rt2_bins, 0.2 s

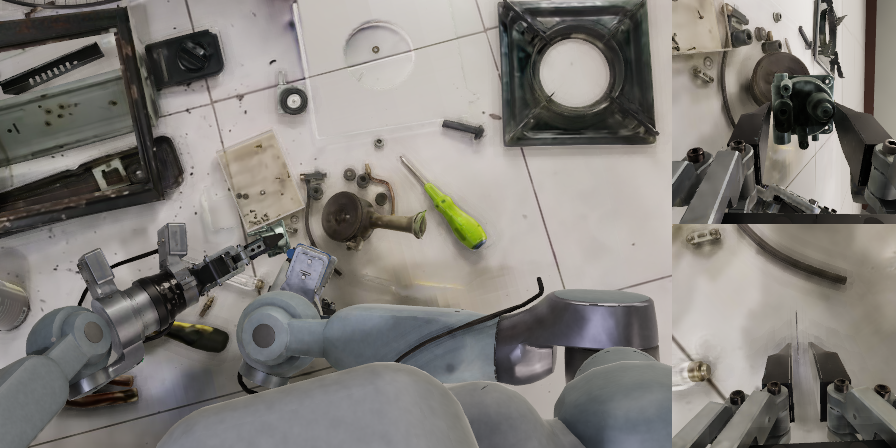R 250 -17 12, 20 -14 -97, -59 -81 -1, 12. L 322 14 110, 28 -88 -39, -3 -42 91, 39. Camera 100 -19 1474, 16 -4 -99, -25 -97 0

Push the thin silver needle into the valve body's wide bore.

0 128 128 128 128 128 128 226 128 128 128 128 128 128 255
